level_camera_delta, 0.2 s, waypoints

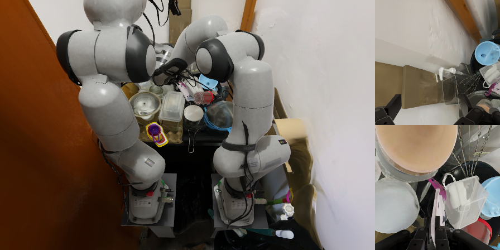R -75 770 894, 36 88 30, 89 -42 19, 9. L -48 385 998, 30 80 52, 6 53 -85, 89. Camera 959, -1 80 60, 100 2 0

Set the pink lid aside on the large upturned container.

R498491496499500500491 L500500500500500500501
